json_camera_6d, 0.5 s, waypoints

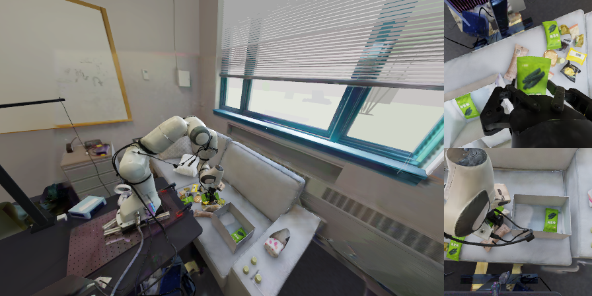R -111 430 1124, -28 83 49, -27 -55 79, 77. Camera 1075, 6 -89 -45
{"arm": {"position": [-0.111, 0.430, 1.124], "rotation": [-0.922, -0.088, -0.377, -0.268, -0.555, 0.787], "gripper": 0.077}}

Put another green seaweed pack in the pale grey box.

{"arm": {"position": [0.020, 0.493, 1.055], "rotation": [-0.768, 0.133, -0.626, -0.548, -0.644, 0.534], "gripper": 0.077}}
